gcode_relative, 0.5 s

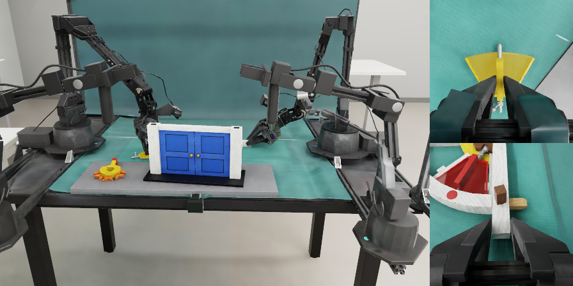R 27 -159 14, -2 83 -56, 100 2 0, 19. L -86 190 18, 0 1 -100, -89 -46 -1, 6. Camera -1175 -92 477, 93 4 -36, 5 -100 0

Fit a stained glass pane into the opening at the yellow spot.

T1 G91 G1 X0.0 Y0.0 Z0.0 A0.0 B0.0 C0.0 S12.5
T2 G91 G1 X8.5 Y-47.1 Z54.8 A3.5 B-1.4 C-20.3 S0.0
